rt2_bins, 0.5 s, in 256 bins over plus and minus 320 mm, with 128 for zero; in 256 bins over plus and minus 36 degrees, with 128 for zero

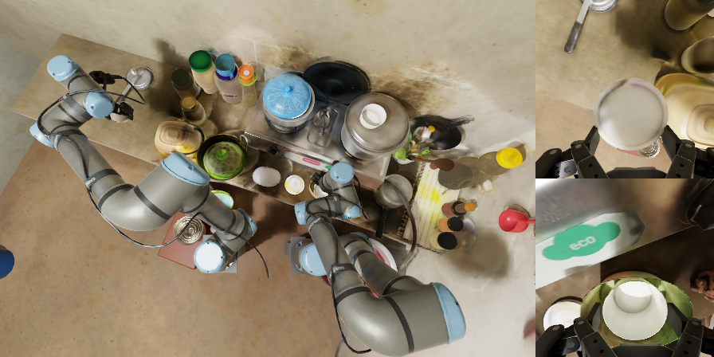R 292 -258 46, 0 0 -100, -64 -77 0, 87. L 533 585 243, 1 0 -100, 1 -100 0, 85. Camera 73 -14 1192, 23 0 -97, 2 -100 0

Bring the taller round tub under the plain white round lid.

0 128 128 128 128 128 128 0 128 128 128 128 128 128 37
